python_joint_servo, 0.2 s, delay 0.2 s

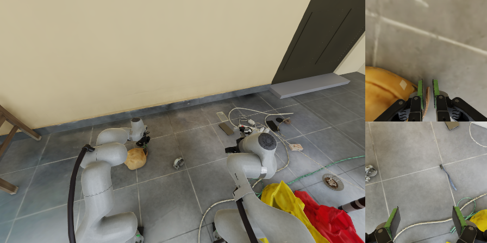R joints -3 -63 -7 -160 -4 124 -7, 347 -360 399, 46 -1 -89, 2 -100 2, 88. L joints 12 44 -15 -95 14 137 -43, 679 290 24, 0 0 -100, 56 -83 0, 18. Camera -123 -32 1154, 70 -3 -72, -5 -100 -1
right.servo_j([-0.054, -1.092, -0.122, -2.791, -0.063, 2.170, -0.122])
right.gripper.move(0.088)
left.servo_j([0.204, 0.771, -0.255, -1.661, 0.246, 2.388, -0.747])
left.gripper.move(0.018)

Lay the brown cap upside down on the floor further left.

left.servo_j([0.208, 0.698, -0.266, -1.676, 0.235, 2.330, -0.744])
left.gripper.move(0.022)
